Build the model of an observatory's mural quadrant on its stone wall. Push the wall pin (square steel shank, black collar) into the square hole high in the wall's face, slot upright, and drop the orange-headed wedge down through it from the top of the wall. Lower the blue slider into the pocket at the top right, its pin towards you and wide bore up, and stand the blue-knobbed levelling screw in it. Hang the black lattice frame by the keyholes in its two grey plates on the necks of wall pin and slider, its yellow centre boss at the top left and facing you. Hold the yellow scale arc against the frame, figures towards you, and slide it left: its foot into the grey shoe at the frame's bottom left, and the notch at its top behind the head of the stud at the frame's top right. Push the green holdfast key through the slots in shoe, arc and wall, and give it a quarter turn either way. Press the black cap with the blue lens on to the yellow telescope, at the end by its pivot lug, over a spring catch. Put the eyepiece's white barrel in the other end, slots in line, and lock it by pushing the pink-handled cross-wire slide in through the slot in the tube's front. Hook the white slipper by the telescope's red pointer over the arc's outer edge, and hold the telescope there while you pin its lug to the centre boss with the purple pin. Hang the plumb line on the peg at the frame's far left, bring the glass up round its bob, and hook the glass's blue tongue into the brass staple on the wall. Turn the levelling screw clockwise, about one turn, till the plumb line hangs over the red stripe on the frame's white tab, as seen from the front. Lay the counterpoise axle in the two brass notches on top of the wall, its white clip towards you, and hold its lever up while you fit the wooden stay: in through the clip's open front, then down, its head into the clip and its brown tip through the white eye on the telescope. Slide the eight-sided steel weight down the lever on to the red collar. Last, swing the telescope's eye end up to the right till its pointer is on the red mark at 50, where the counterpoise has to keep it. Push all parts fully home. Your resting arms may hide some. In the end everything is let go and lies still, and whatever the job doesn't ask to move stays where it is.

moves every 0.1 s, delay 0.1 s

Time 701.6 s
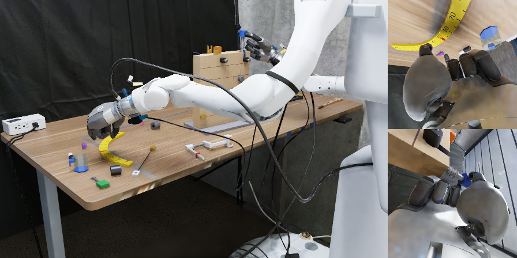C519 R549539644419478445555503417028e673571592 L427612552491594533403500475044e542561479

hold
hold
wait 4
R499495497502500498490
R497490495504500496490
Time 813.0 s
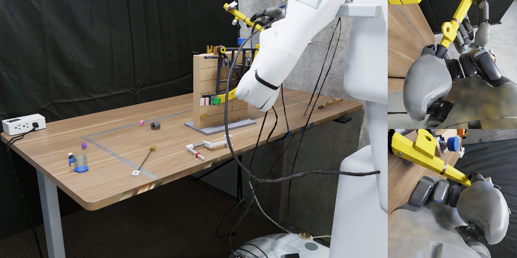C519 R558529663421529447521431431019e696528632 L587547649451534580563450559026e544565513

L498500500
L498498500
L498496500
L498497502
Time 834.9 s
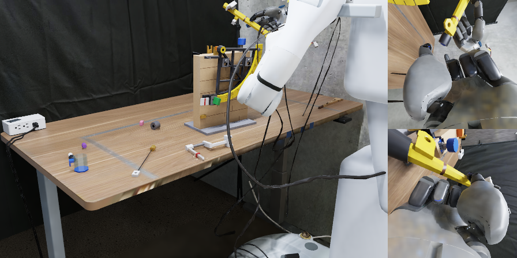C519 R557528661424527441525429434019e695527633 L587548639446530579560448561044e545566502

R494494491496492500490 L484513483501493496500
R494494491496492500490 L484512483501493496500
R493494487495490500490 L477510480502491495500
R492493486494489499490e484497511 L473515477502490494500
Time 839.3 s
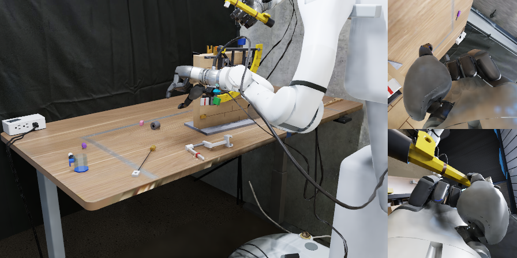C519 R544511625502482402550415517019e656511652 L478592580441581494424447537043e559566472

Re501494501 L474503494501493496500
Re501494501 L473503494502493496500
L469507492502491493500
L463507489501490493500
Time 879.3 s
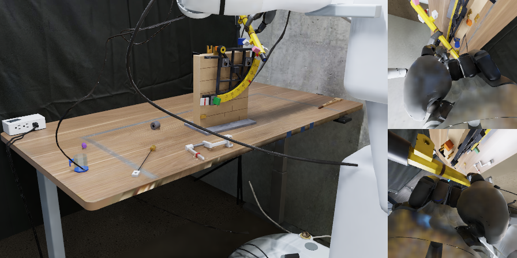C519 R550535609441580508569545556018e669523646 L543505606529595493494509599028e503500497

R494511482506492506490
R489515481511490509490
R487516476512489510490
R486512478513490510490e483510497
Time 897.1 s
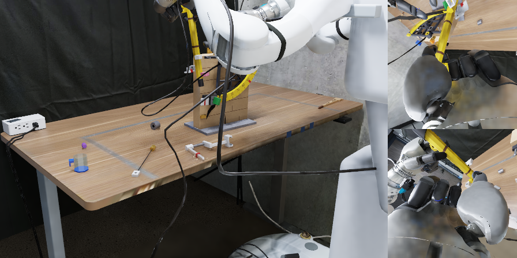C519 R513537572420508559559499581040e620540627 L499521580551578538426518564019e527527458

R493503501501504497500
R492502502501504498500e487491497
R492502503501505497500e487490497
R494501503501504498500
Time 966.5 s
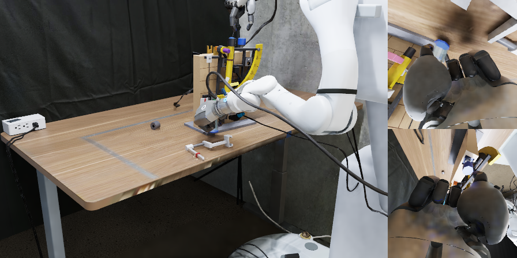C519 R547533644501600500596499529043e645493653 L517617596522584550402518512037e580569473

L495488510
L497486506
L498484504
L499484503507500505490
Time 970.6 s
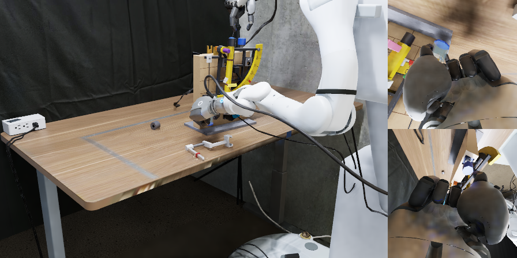C519 R547533644501600500596499529043e645493653 L514612601518578561402509518037e580569472

hold
L500500500500500500516
L500500500500500500516
L500500500500500500513
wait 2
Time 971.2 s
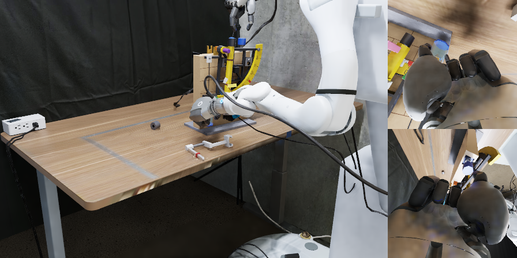C519 R547533644501600500596499529043e645493653 L514612600518578560402509517047e580569471

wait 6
L499493488
L498487477
L496483469501500500500
L496482469502500498500
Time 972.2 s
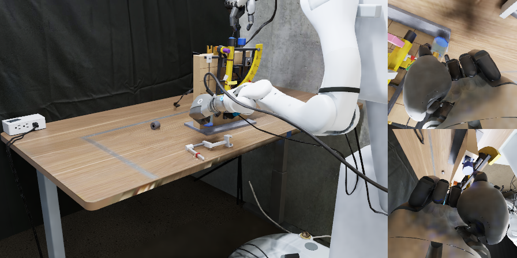C519 R547533644501600500596499529043e645493653 L514607595519576562402509518047e581567467

L496477476508501495500
L497472483514501493500
L497471486516501492494
L497472489516501492494
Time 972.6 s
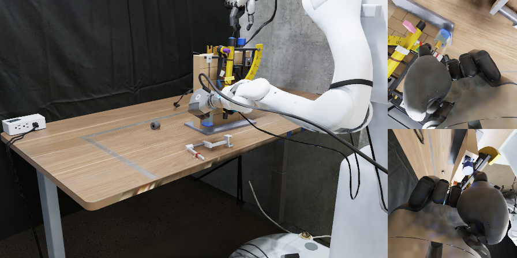C519 R547533644501600500596499529043e645493653 L515595589528562574404515524047e585563460

L498473493515502492495
L500474496515502492500
L501473499516502493500
L503473500516502492500
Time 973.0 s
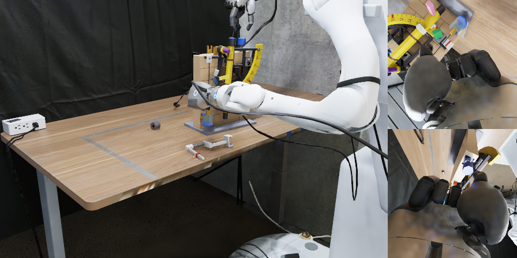C519 R547533644501600500596499529043e645493653 L516582588537539584407519532041e588563459

L502475500516502491494
L501476500517502492494
L500479500517501492494
L501481500516501491500
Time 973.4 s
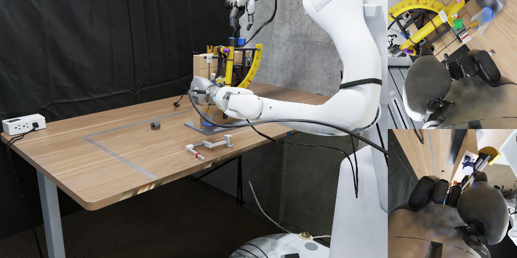C519 R547533644501600500596499529043e645493653 L517571589543512589411521540032e591564462

L501490501509501494500
hold
hold
hold
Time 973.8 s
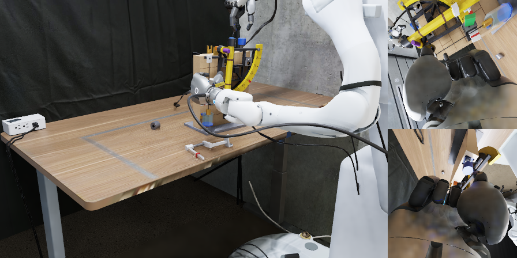C519 R547533644501600500596499529043e645493653 L518568589545503589413523543030e592565464

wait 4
R500508500
R501516500
R501521500
R501520499
R500518499
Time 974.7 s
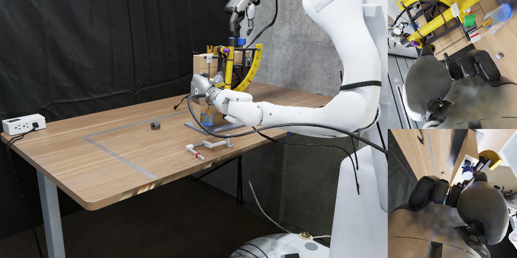C519 R547540644501600501596499529043e645496653 L518568589545503589413523543030e592565464

R500516499
R500513499
R500507499499500501475
R499502499499500501475
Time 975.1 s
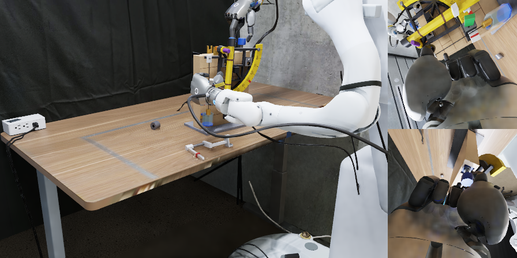C519 R547544644500600500596500529029e645498653 L518568589545503589413523543030e592565464

R500500500500500500494
R500500500500500500495
R500500500500500500495
R500500499500500500495
R500500499500508500505
R500500500500516500500
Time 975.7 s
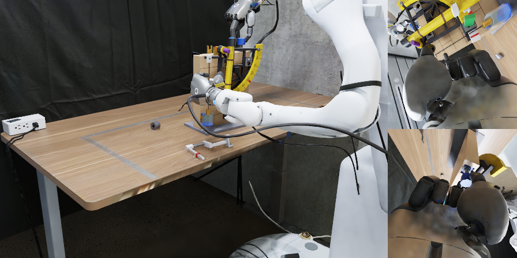C519 R547545644500600501597499525028e649498653 L518568589545503589413523543030e592565464

R501500499500518500500
R502500498500518500500
R502500498500519501500
R502500498500519501500
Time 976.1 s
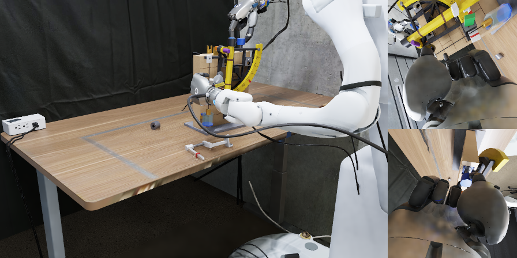C519 R547545644501600500600499498028e664498653 L518568589545503589413523543030e592565464

R501499498500519500500
R501499498500519500500e524504494
R501499497501519501500e520504494
R501499497501518501500
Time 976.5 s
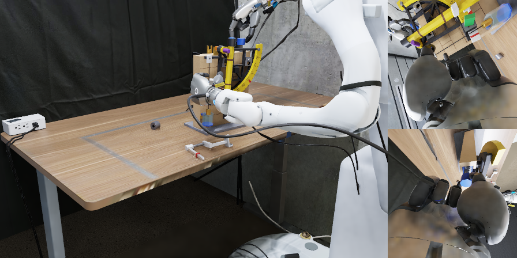C519 R548545644501600500595499470028e674498651 L518568589545503589413523543030e592565464

R501499498500518501500
R500499498500519501500
R500499498501519500500
R500499498501518500500
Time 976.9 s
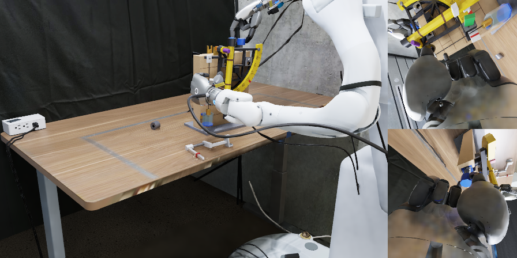C519 R548545644501600500581499442028e676499650 L518568589545503589413523543030e592565464

R500499498501518501500
R500499498500519501500
R499499498500519501500
R499498498501519500500
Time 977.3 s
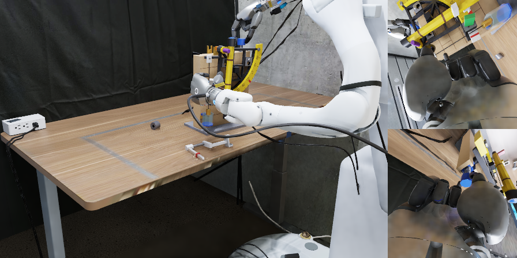C519 R549545644501600499565499424028e670500651 L518568589545503589413523543030e592565464

R499498498501510500523
R498498499501502501523e493505501
R499499500500500501511e499506500
R501503498
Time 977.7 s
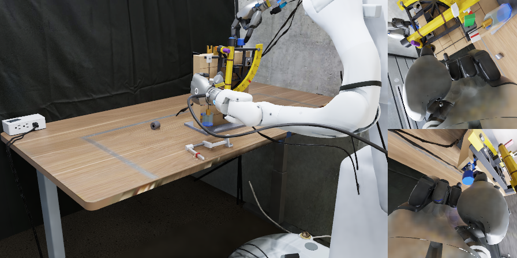C519 R548544644499600501557501418045e664501653 L518568589545503589413523543030e592565464

R501503497
R501502498
hold
R500501499500487499500
R500500499500474499500
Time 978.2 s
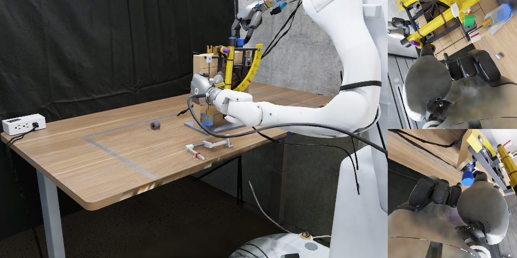C519 R548545641500600500565500424045e667501652 L518568589545503589413523543030e592565464

R503499507500471500500
R502499509500471501500
R502500509500470501500
R502500509500470500500
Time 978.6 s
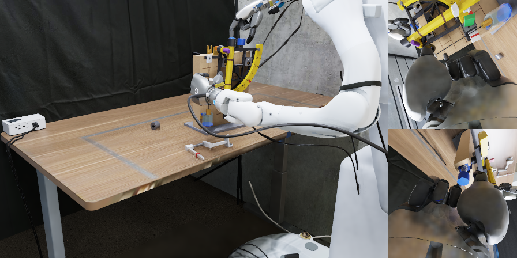C519 R548544641500600500591500459045e675500650 L518568589545503589413523543030e592565464

R501501508500471500500
R499500507500471500500
R498500507500471500500e452511508
R497499507499471500500e441509505
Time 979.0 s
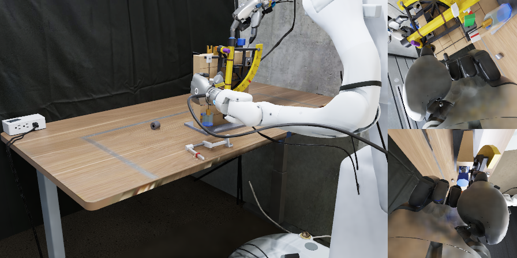C519 R549545642501600501600499503045e664502652 L518568589545503589413523543030e592565464

R493499506499477501500
R491499508500483501500
R494499506500491500500
R496499504
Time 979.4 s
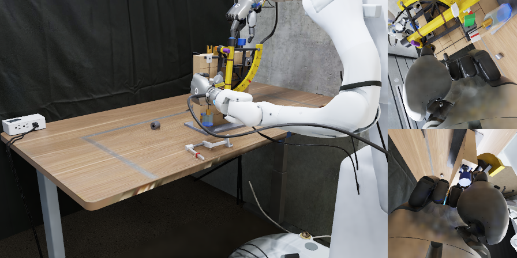C519 R547545643500600500595500530045e647503653 L518568589545503589413523543030e592565464

R499499502500501500473
R500499500500500500473
R500500501500500500493
hold
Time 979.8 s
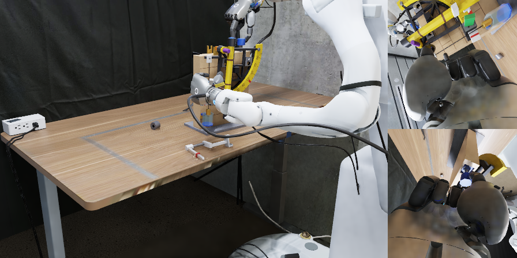C519 R547545644500600500596500530028e645503652 L518568589545503589413523543030e592565464

hold
hold
R500500500500508500506
R500500500500516500500
R502499500500519501500
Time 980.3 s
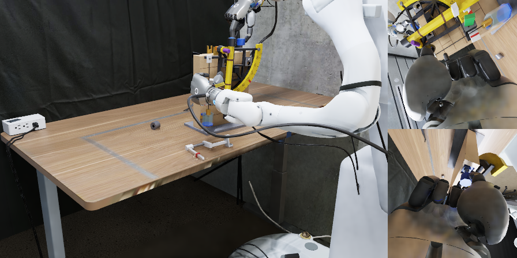C519 R547545644501600500598499519028e651503653 L518568589545503589413523543030e592565464

R502500500500519501500
R501500499500519501500
R501500499500520501500
R501500499500520501500
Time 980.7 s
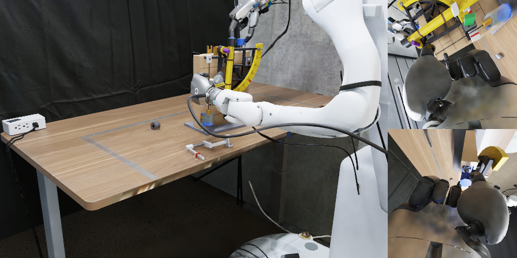C519 R547545644501600500600499491028e666503652 L518568589545503589413523543030e592565464

R501500499500519501500
R501499499500519500500
R501499499501519500500
R501500499501519501500
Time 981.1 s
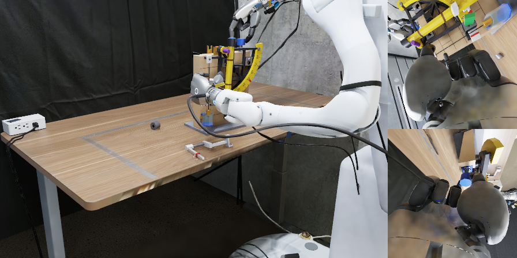C519 R548545644501600500593499463028e675502650 L518568589545503589413523543030e592565464

R501500499501518501500
R501499499501518501500e499508499
R500499499500519501500e493510501
R500500499500519501500
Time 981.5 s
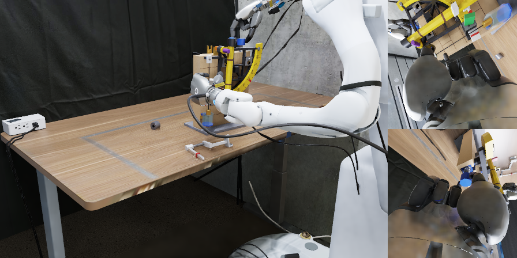C519 R548545644501600500580499439028e675503650 L518568589545503589413523543030e592565464

R500500499501519500500
R500500499501519500500
R499500499500519501500
R499500499500511501523
